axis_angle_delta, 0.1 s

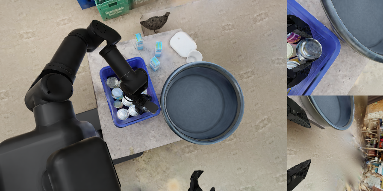R 482 -348 205, 78 19 -59, 25 -97 1, 94. L 280 123 72, 21 -27 -94, -78 -62 0, 72. Camera 239 81 1113, 4 11 -99, 95 -30 1

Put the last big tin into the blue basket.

right gripper: 9.5
left position: 0.0 0.1 -0.2; rotation: 0.26 -0.32 -0.91 0.2; gripper: 8.5
